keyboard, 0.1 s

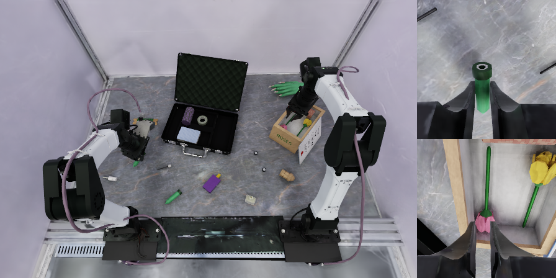R 308 742 523, 6 97 24, 75 11 -65, 16. L -299 818 390, 15 95 28, 89 0 -46, 16. Camera 859, -2 87 50, 100 3 0

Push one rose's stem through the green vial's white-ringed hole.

R> d1 f4 s1 x1 L> x16
